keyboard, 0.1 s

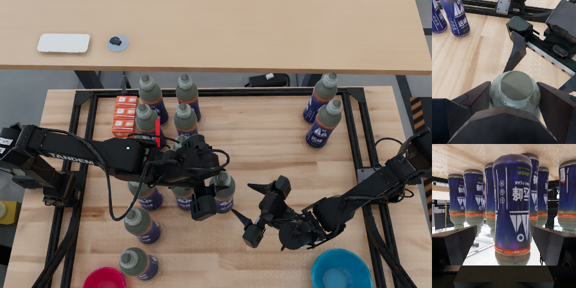R 60 862 244, -79 30 53, -56 -1 -83, 76. L 4 759 263, 76 64 13, 17 0 -99, 39. Camera 1018, -1 91 42, 100 1 0

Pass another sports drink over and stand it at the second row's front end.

L> a25 f6 s18 e6 x39
